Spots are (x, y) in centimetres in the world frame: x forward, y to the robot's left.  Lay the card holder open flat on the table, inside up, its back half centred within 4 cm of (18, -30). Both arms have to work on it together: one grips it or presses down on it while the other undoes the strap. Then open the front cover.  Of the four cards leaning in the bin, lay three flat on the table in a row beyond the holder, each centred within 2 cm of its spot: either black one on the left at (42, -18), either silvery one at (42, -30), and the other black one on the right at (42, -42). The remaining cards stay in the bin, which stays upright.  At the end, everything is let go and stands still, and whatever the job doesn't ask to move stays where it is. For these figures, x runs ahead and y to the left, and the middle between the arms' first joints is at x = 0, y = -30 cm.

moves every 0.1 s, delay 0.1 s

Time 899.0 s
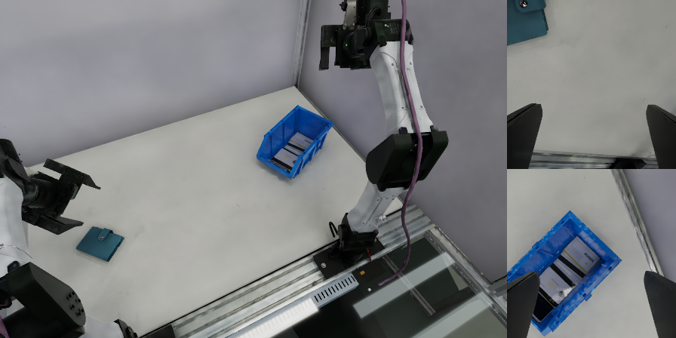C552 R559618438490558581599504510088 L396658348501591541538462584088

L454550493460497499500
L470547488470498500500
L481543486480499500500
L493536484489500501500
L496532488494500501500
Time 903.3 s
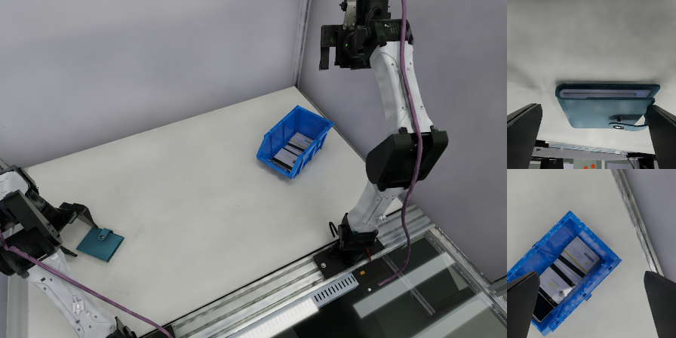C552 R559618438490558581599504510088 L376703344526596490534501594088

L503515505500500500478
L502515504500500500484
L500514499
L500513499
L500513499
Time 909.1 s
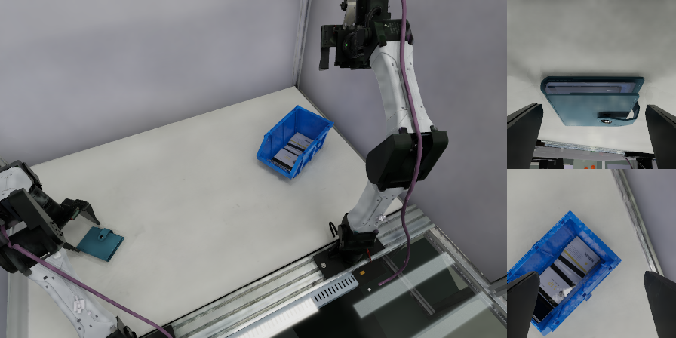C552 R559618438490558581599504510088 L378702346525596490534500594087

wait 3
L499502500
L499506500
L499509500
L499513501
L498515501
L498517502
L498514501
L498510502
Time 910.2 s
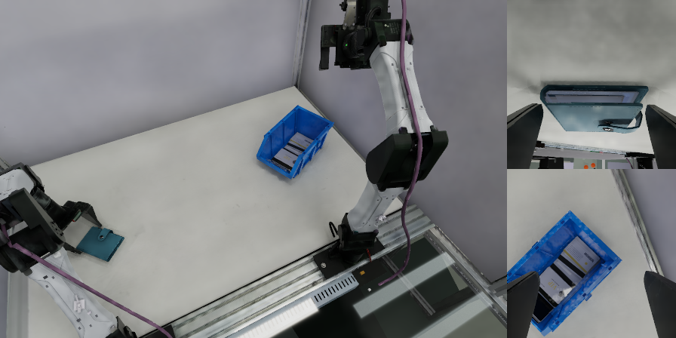C552 R559618438490558581599504510088 L378704346526596489534501594087

L497507502
L497506502
L497506502
L498506502
L498505501
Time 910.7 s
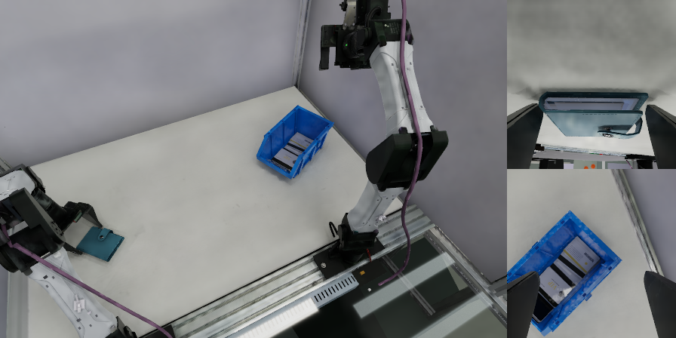C552 R559618438490558581599504510088 L378705346526596490534501594087

L499504500
hold
hold
hold
L500500500500499500479
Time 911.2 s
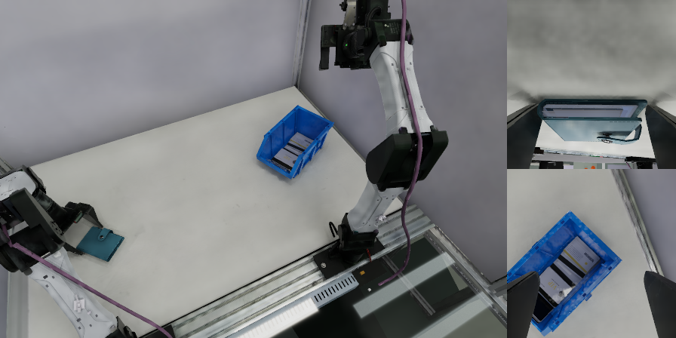C552 R559618438490558581599504510088 L378706347525596490534500594087

L500500500500499500479
L500500500500500500484
L500500500500500500488
L500500500500500500488
L500500500500500500488
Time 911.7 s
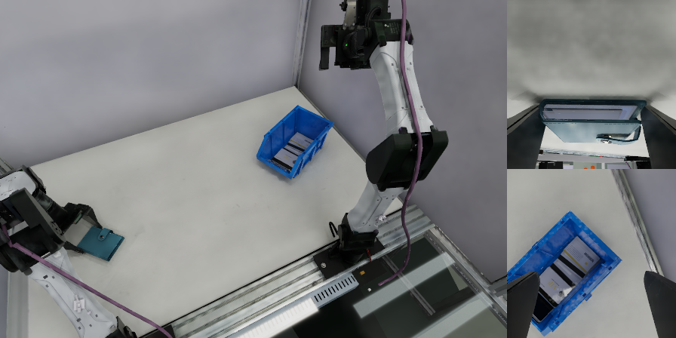C552 R559618438490558581599504510088 L378706347526596491534500594079

L500489500
L500477500
L500471500
L500466500
L499469501
L500474500
L500478500
L500479501
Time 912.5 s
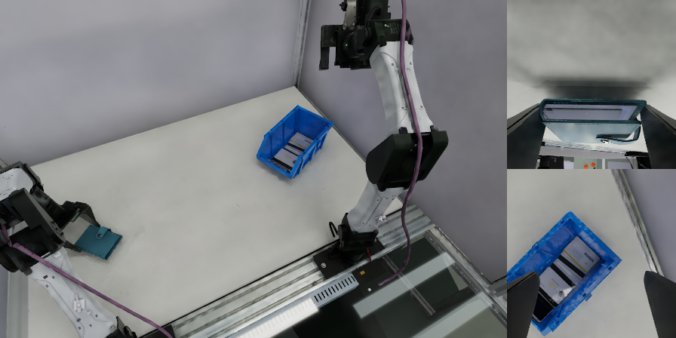C552 R559618438490558581599504510088 L378703346526596489534501594079

L499480502
L499480503
L498482502
L499485502
L500488501
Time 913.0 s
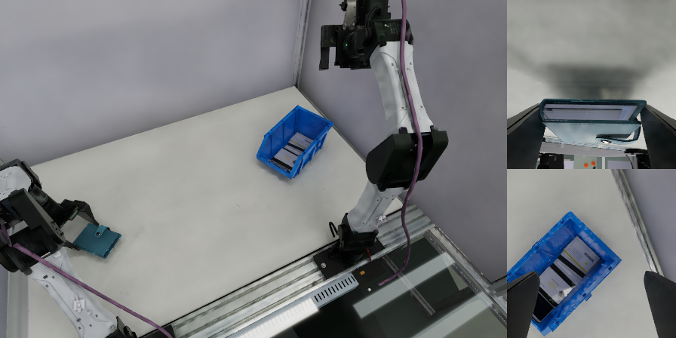C552 R559618438490558581599504510088 L378700346526596489534502594079

L500491501
L499495501
hold
L499502501
L500503501
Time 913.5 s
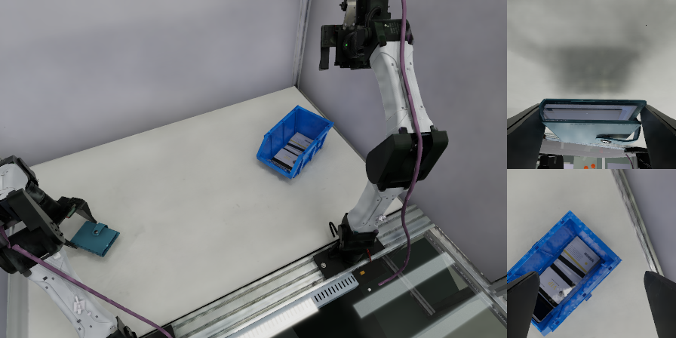C552 R559618438490558581599504510088 L378697346525596490534501594078

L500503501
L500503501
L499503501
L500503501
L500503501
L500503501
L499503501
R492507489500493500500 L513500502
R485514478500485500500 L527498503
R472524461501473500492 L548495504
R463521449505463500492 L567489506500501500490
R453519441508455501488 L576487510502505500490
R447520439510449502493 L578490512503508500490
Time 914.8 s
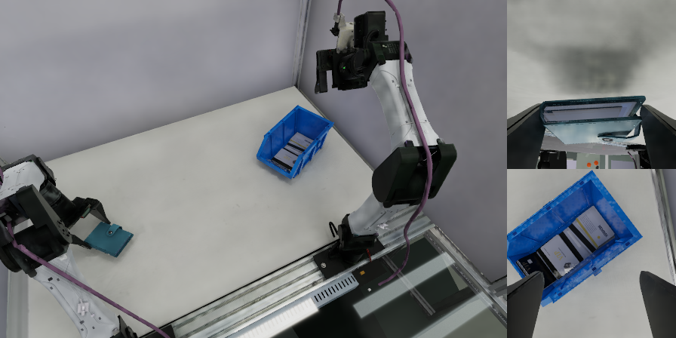C552 R553630425474564572595506530080 L391696346525596487537503593072

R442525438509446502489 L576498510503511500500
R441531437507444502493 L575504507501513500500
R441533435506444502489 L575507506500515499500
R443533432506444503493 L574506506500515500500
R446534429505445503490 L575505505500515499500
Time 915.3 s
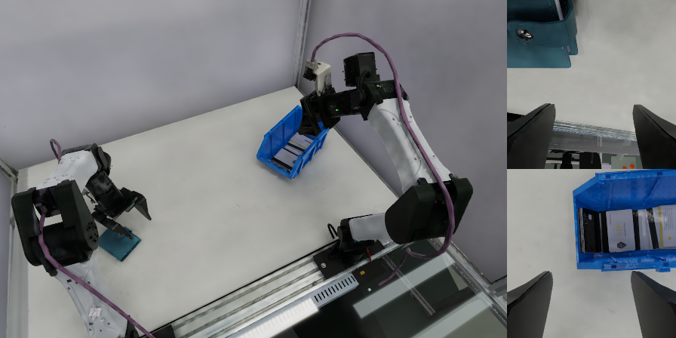C552 R535644401436561546561505579064 L421694350521596484556501583066

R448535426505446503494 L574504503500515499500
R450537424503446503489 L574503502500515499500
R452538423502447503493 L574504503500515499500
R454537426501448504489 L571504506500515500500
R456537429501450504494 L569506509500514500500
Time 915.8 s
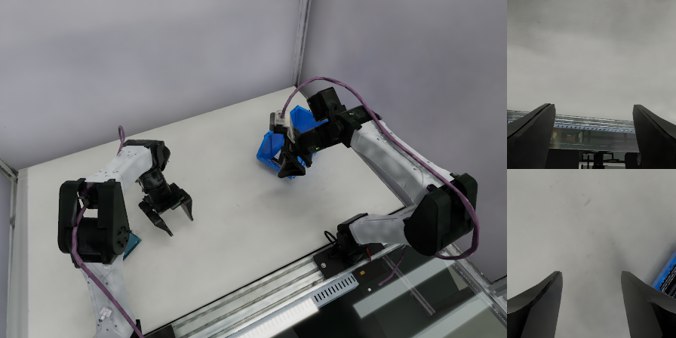C552 R515660374421561498500503600049 L450693352517597481576500566066

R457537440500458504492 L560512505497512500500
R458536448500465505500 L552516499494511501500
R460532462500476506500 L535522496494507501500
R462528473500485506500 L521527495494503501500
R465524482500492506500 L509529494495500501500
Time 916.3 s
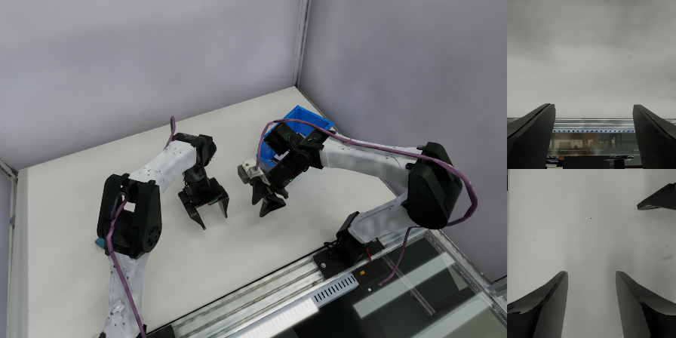C552 R501676353432562461453504588041 L472695355514597481586498550066

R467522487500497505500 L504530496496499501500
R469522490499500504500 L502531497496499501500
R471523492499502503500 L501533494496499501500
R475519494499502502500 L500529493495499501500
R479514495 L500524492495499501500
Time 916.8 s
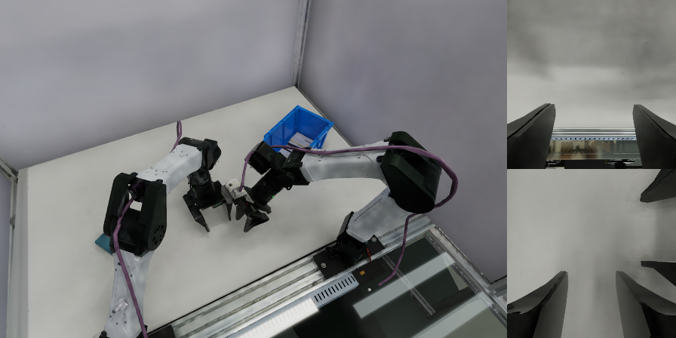C552 R490686348432560457448502585041 L473700356514597480587498550066

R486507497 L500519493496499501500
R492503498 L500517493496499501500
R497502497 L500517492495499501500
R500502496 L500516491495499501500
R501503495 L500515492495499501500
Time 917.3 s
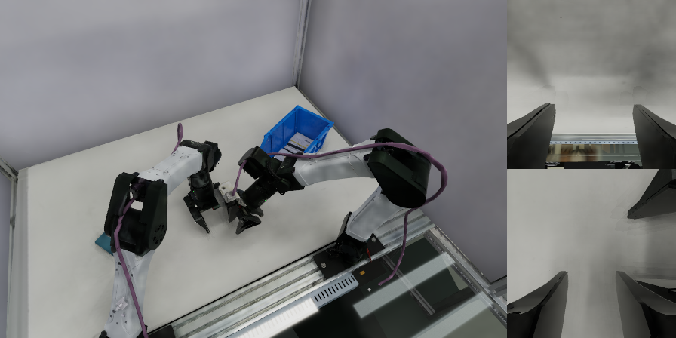C552 R485688348430559459449499586041 L473703356514597480587498550066

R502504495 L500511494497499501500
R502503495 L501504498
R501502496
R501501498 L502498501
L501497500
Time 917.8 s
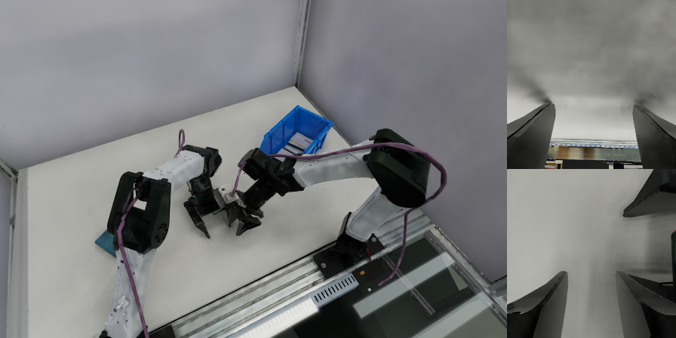C552 R486689347431559459450501586041 L473706354513596476586501551066

L501497500
L501498500
L500497500
L500498500
L500498501
L500498501
L500498501
L490486501500500500509
L481474501500500499509
L461460500500498499519
L444447502501497499513
L424451502502493499510
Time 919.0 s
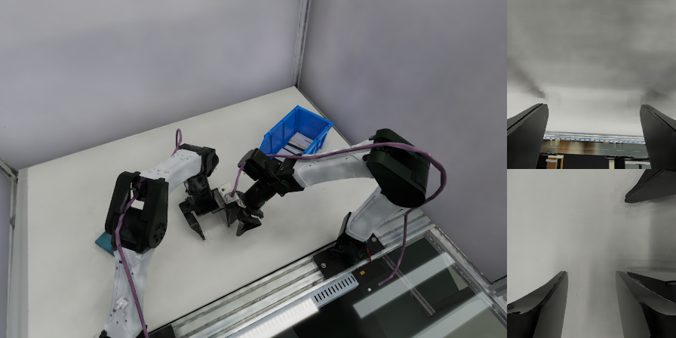C552 R486689347431559458449502586041 L469703353513596474585503552082

L413462499502490499500
L408478494501488499500
L407491487498488500500
L408497485497488500500
L410497486498489500500
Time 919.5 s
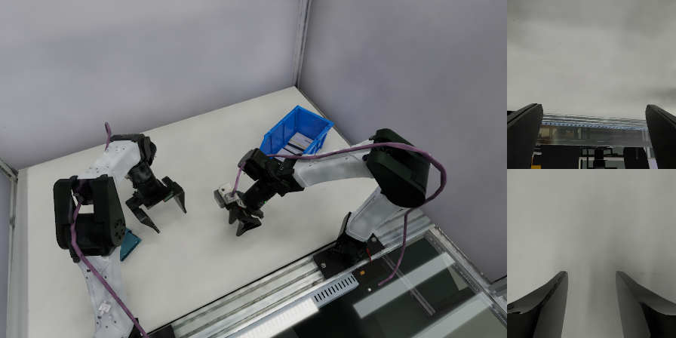C552 R486689347431559458449502586041 L436693355521596480572499570087

L413496486498490499500
L416497488497490499500
L424498492497492499500
L432502492496493499500
L450508489495496499500
